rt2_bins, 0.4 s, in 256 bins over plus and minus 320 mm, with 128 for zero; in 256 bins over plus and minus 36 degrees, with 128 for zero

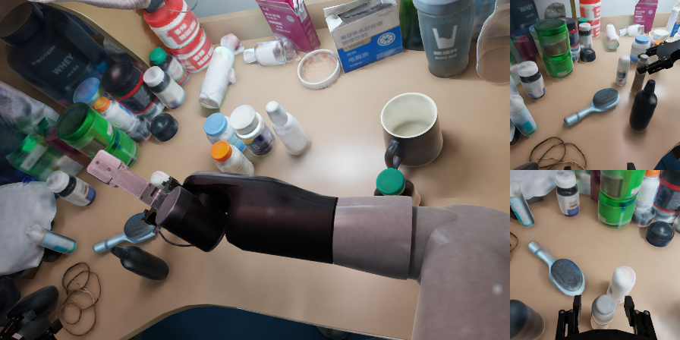R 447 175 116, 56 61 -56, 74 -67 1, 55. L 263 414 143, 74 -35 -57, -43 -90 0, 69. Camera 74 -235 706, 51 29 -81, -13 -91 -40

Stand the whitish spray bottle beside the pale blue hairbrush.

0 124 124 139 128 128 128 48 128 128 128 128 128 128 0
